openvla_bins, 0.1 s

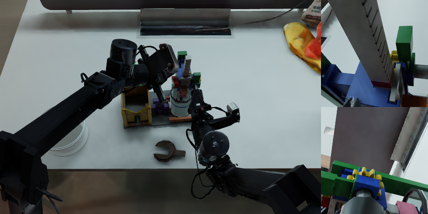R 104 -29 808, -10 -87 48, 23 45 86, 32. L 36 -101 809, 80 -16 58, 36 90 -25, 0. Camera 852, 0 -51 -86

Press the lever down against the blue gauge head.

128 128 128 128 128 128 0 128 132 127 128 127 128 0
